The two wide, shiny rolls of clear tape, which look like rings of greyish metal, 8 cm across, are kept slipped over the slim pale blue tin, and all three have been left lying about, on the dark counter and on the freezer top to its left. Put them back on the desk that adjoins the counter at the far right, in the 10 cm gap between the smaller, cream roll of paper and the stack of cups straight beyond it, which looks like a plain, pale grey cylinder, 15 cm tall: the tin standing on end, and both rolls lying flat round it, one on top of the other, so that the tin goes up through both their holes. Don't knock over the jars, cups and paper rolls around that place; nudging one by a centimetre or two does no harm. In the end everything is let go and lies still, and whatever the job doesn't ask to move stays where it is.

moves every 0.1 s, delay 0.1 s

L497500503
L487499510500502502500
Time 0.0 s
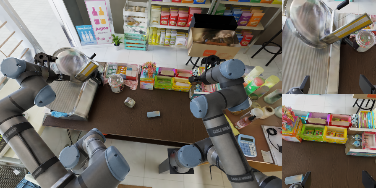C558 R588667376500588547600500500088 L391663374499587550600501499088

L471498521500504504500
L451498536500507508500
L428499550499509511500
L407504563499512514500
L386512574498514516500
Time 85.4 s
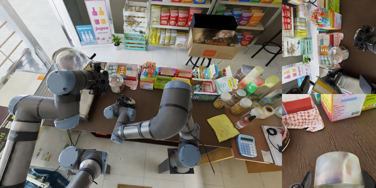C558 R482762391533571562588500453088 L455647364514575564491565425088

R502508501
R502506500
R502503500500500500460
R502502500500500500460
R502501500500500500460
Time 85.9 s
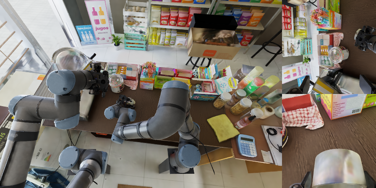C558 R482764391533571562588500453088 L455647364514575564491565425088

hold
R501501500500500500460
R501501500500500500460
R501501500500500500460
hold
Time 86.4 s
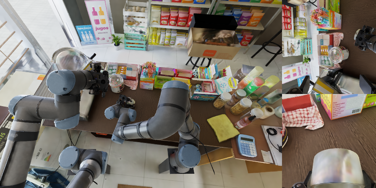C558 R482764391533571562588500453082 L455647364514575564491565425088

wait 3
R501496499
R501491499
R501485499
R500479499
R499479500
R498477500
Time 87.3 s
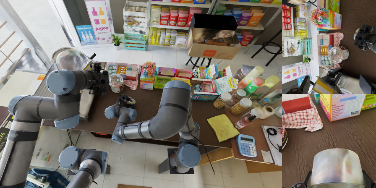C558 R483761391533571562588499453082 L455647364514575564491565425088

R498476500
R498478500
R498483500
R498488500
R498493500
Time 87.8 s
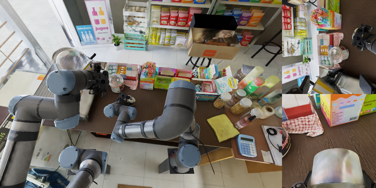C558 R483756391533571562588499453082 L455647364514575564491565425088

R498495500
R498497500
hold
hold
hold
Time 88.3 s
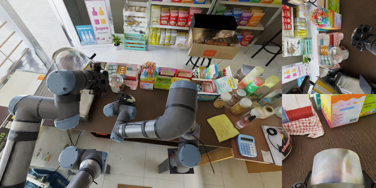C558 R483754391533571562588500453082 L455647364514575564491565425088

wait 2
R503501501500501500490
R511500505499503500490
R523500511497506501490
R539498518495510502490
R555496524494514504490
R571494529492517506490
R587493532491521508490
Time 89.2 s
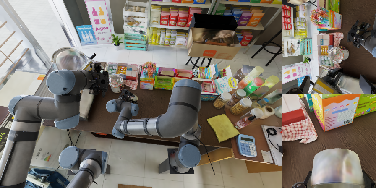C558 R492754396537574556584500445082 L455647364514575564491565425088

R603492532489524510490
R616490530489527512490
R628488525488530514490
R601490517491523511490
R608489510491525513490
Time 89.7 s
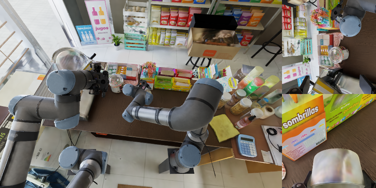C558 R524751407540584536566501425082 L455647364514575564491565425088

R615487503492527515490
R630484496492531518490
R605486494494525515490
R611484487495527517490
R616481478497528519490
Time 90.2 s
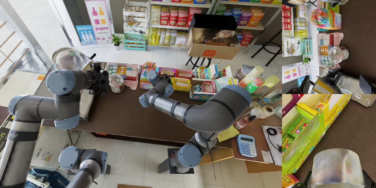C558 R557747409534592518542502410082 L455647364514575564491565425088

R627477468498532521490
R601481472499525517490
R604478463501527518490
R604475455503528519490
R610470444505531521490
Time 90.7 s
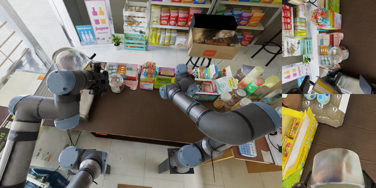C558 R590740402519598509514506401082 L455647364514575564491565425088

R587476453505525517490
R586473445507526518490
R584470439509527517490
R586466429511529518490
R585462421514530518490
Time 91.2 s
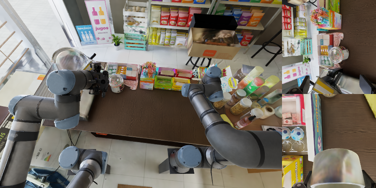C558 R619732387502599512483512402082 L455647364514575564491565425088

R580460417516530517490
R572459415517529515490
R563459416518528512490
R554460418517526510490
R545462423517524508490
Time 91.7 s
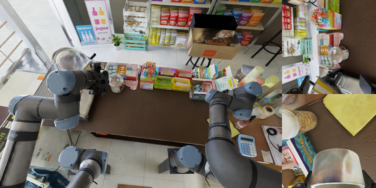C558 R643719364492595529452522415082 L455647364514575564491565425088

R536465428516522506490
R529468435515519504490
R523472443513517503490
R517476452511514502490
R512481462508511501490
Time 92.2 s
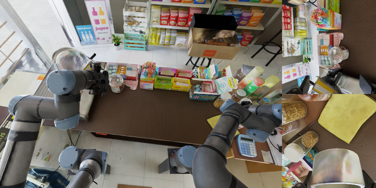C558 R654709345494589545434530432082 L455647364514575564491565425088

R508487472506508501490
R504492482503505500490
R502497489502503500490
R501499494
R500501497
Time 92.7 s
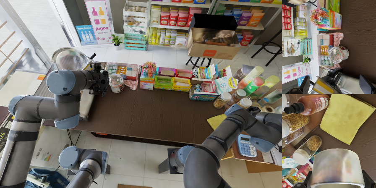C558 R656705339497587550429533438082 L455647364514575564491565425088

R500501498
hold
R503499501
R512495508501502502490
R527490518502505503490
R546484531503509505490
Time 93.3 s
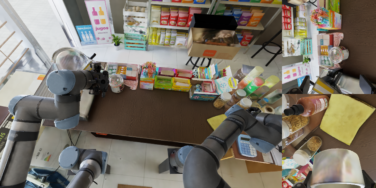C558 R657705339497586550428533439082 L455647364514575564491565425088

R566481543505513507490
R585481555506516509490
R603485564507518511490
R619493570508520513490
R595497555506516510490
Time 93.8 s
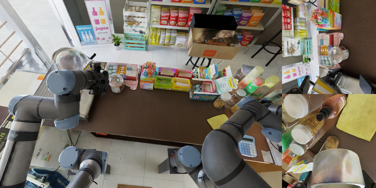C558 R680700355497583555417529452082 L455647364514575564491565425088

R603507557507517511490
R611519557507518512490
R589518545506515510490
R599529548507516511490
R605541547507517512490
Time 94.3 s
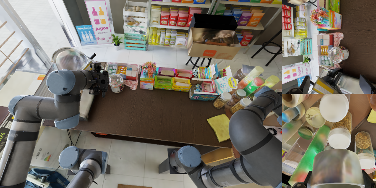C558 R710703373498579561407521469082 L455647364514575564491565425088

R614554548508519514490
R590546537506515511490
R589554534507515511490
R583560529506514511490
R581565527507514511490
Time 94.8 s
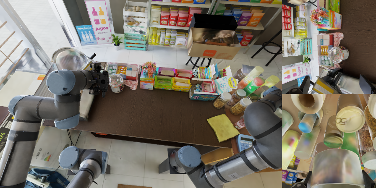C558 R738717386499575567401511487082 L455647364514575564491565425088

R574566523506513511490
R561559518505511510490
R545546512504509507490
R528531508503506505490
R516519504502503503490
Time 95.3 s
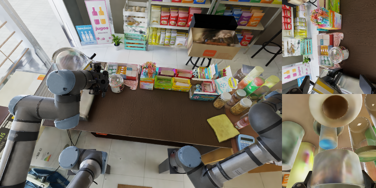C558 R757734392500571570400501499082 L455647364514575564491565425088

R508510503
R504506502
R502503501
R501502501
hold
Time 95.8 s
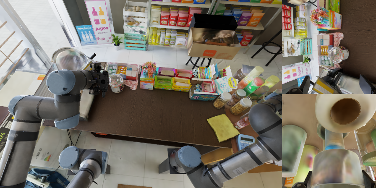C558 R759736393500570571400500500082 L455647364514575564491565425088

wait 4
R500506501
R500512502
R500514502
R500519502
R500521502
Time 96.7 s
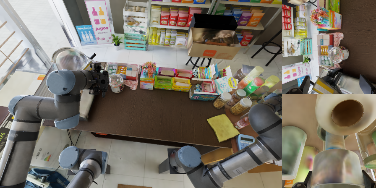C558 R759739394500570571400499500082 L455647364514575564491565425088

R500520502
R500522502
R500523502
R500521502
R500522501
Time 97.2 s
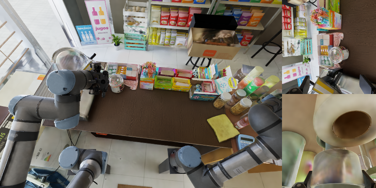C558 R759745394500570571400499500082 L455647364514575564491565425088

R499523501
R499520500
R499518500
R499517500
R500514500
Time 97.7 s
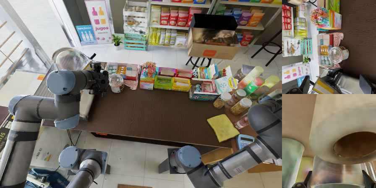C558 R759750394500570571400499500082 L455647364514575564491565425088

R500513500
R500510500
R499508500
R499506500
R499504500
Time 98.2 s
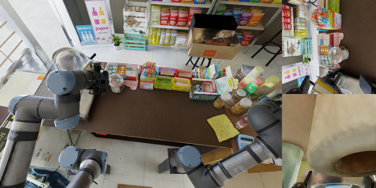C558 R759753394500570571400499500082 L455647364514575564491565425088

R499503500499500500514
R499502500499500500506
R500501500499500500506
R500501500500500500506
R500500500500500500506
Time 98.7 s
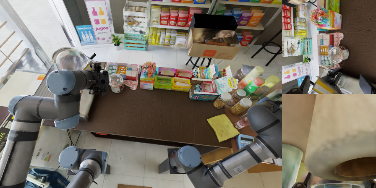C558 R759754394500571571400499500088 L455647364514575564491565425088

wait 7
R500494499
R500488497
R500482496
R500477495
R500476495
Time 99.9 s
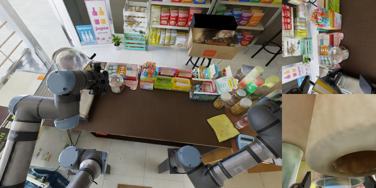C558 R759752394499571571400499500088 L455647364514575564491565425088

R500476496
R500475496
R500474496
R501473495
R501474496
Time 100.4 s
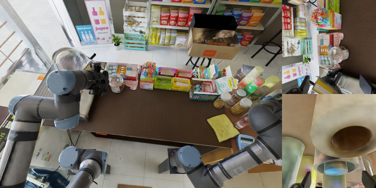C558 R759745393499571571400499500088 L455647364514575564491565425088

R501480497
R501485498
R501490499
R501493499
R501495499
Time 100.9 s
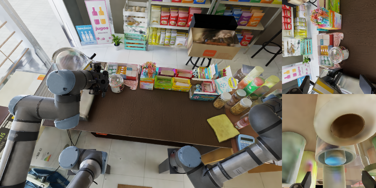C558 R759741392499571571400499500088 L455647364514575564491565425088

R501496499
R501496500
R500497500
hold
hold
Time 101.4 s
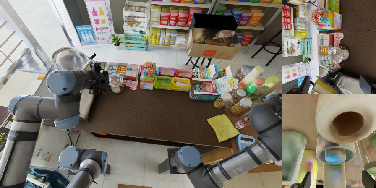C558 R759740392500571571400500500088 L455647364514575564491565425088

hold
hold
R500502500
R500502500
R500502500
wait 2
R499480492
R494434473
R486388453
R486394457
